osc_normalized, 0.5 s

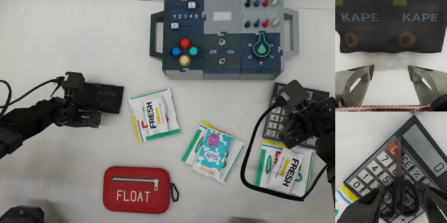R 367 -421 65, 26 7 -96, 60 -79 10, 43. L 347 167 26, -1 0 -100, -10 -99 1, 62. Camera 297 -187 860, 9 13 -99, 4 -99 -13

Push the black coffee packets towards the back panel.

[0.024, 0.002, -0.123, 0.003, 0.011, -0.019, -0.25, 0.286, -0.045, -0.023, 0.000, 0.000, 0.000, -0.84]
